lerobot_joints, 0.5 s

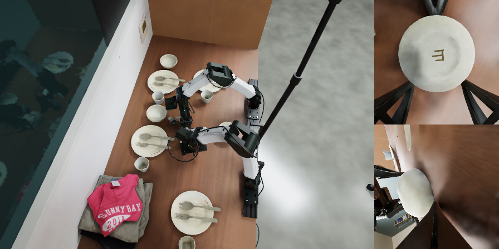R joints 14 139 95 -53 -52 -8, 366 -13 11, -28 74 -61, 20 -58 -79, 0. L joints -21 108 62 -34 11 47, 321 97 23, 9 -25 -96, -93 -38 1, 89. Camera 255 695 1252, 8 -52 -85, -99 -16 0
{"right_j1.pos": 14.3, "right_j2.pos": 138.6, "right_j3.pos": 94.7, "right_j4.pos": -53.3, "right_j5.pos": -51.7, "right_j6.pos": -7.9, "right_grip.pos": 0, "left_j1.pos": -20.5, "left_j2.pos": 107.8, "left_j3.pos": 61.5, "left_j4.pos": -34.5, "left_j5.pos": 10.9, "left_j6.pos": 47.1, "left_grip.pos": 93}

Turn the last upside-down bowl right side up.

{"right_j1.pos": 15.7, "right_j2.pos": 138.0, "right_j3.pos": 94.5, "right_j4.pos": -53.1, "right_j5.pos": -51.2, "right_j6.pos": -8.1, "right_grip.pos": 0, "left_j1.pos": -22.1, "left_j2.pos": 103.5, "left_j3.pos": 66.3, "left_j4.pos": -37.9, "left_j5.pos": 17.7, "left_j6.pos": 47.2, "left_grip.pos": 92}
